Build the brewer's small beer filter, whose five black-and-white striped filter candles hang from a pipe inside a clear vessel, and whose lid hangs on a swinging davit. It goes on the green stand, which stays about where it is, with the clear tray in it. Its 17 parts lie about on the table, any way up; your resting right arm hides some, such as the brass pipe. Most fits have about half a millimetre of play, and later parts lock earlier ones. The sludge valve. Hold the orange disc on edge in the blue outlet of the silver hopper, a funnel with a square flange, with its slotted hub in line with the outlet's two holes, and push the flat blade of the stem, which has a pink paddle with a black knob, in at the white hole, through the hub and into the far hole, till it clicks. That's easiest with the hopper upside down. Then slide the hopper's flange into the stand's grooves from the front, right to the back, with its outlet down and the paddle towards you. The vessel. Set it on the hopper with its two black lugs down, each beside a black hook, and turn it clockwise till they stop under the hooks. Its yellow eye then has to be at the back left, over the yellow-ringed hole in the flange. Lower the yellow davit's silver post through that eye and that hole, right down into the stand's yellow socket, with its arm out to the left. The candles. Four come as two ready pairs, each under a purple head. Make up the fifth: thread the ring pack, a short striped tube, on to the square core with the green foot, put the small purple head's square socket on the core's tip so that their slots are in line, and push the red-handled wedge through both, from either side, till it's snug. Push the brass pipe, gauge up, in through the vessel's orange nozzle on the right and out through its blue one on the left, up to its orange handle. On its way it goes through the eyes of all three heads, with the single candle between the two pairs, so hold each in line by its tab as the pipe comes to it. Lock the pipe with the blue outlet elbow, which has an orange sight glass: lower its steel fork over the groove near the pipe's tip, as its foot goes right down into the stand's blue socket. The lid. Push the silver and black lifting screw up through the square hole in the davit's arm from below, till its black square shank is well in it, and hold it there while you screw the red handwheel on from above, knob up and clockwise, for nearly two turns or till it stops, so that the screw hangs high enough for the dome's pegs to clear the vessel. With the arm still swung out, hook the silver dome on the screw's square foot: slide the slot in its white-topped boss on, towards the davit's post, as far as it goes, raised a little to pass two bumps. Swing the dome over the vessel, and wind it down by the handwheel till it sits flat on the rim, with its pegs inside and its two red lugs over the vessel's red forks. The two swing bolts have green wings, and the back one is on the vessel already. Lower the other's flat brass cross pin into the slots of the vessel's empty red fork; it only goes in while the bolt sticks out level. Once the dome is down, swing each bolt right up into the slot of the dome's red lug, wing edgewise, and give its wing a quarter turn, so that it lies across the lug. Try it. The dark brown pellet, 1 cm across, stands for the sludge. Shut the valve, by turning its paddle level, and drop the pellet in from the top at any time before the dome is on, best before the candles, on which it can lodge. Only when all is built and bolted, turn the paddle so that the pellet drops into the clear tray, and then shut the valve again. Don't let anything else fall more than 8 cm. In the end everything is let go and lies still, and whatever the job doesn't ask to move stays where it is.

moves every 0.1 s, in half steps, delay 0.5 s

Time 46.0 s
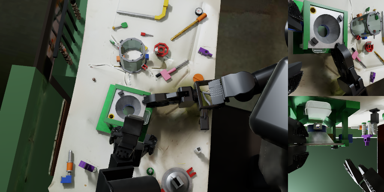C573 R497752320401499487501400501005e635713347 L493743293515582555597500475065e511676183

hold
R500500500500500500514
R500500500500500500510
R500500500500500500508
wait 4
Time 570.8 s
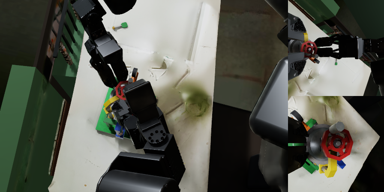C573 R479722326525587457413500450006e540641378 L489682302470571564590500543025e505642183

R502496495
R502496495
R502496495
R502496495
R502498495
R503498496
R501498497
R500498496498500501514
R500498496500500500506
hold
R498502505
R498500505
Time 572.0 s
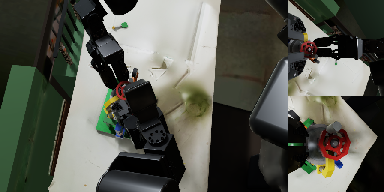C573 R480722325525586456413500451005e540641378 L489682302470571564590500543025e505642183

R496500506
R496500506
R496500506
R496500506
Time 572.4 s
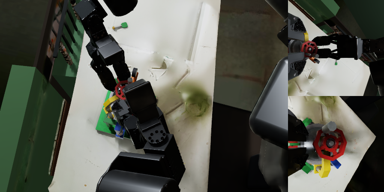C573 R480721323526586455413500450012e540641378 L489682302470571564590500543025e505642183

R496500506
R496500506
R496502506
R498502505
R498502505
R499502503
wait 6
R495498507
R493498513497500499500
R495498512
R496500509
R493496508
R493496508497498499500
R497498504
hold
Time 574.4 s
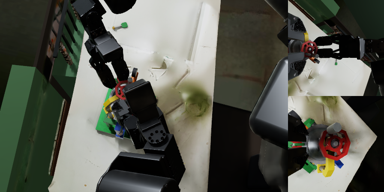C573 R479721326525586455413500450012e540642378 L489682302470571564590500543025e505642183

hold
hold
hold
R501500497499500498495
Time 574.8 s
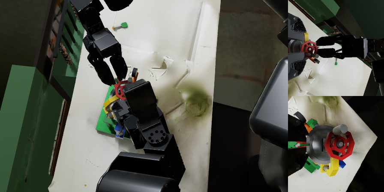C573 R478721328526585455413500450012e539643377 L489682302470571564590500543025e505642183

R499500498499500498495
R499500498500500500495
R500500500500500500495
R500500500500500500495
R500500500500500500495
hold
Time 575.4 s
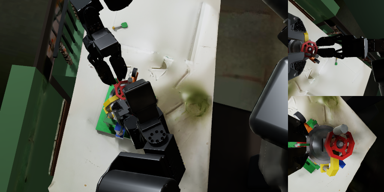C573 R478721328527585454414500450008e539643377 L489682302470571564590500543025e505642183

R500500500500500500508
hold
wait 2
R500500500497510499500
R500500500495522498500
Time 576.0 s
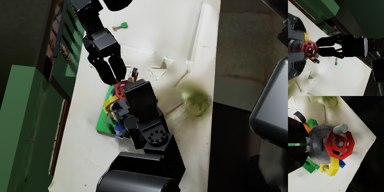C573 R478721328527585454413500450005e539644377 L489682302470571564590500543025e505642183

R502500499495526498500
R504500498496526497500
R505500497495528496500
R505500497494528496500
R507500496494526496500
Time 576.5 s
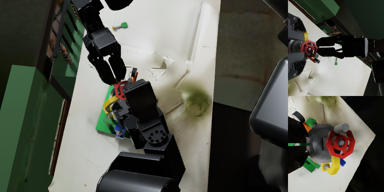C573 R477721328524584452411500455005e540643379 L489682302470571564590500543025e505642183

R507500496495526496500
R507500496495526496500
R507500496495526498500
R507500496495526498500
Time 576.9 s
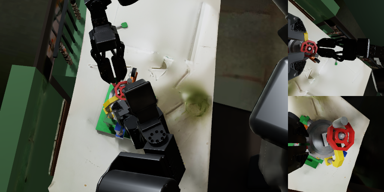C573 R477721328516582445404500472005e545641384 L489682302470571564590500543025e505642183

R507500496494526496500
R506500495494526496500
R506500495495528498500
R508500494496526497500
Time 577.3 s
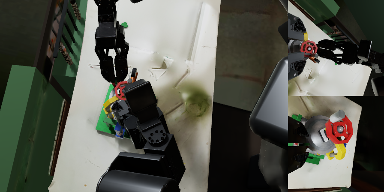C573 R477721328504579439400502496005e551639389 L489682302470571564590500543025e505642183

R509500495495526496500
R509500495494526496500
R509500495495526498500
R510500493496526497500
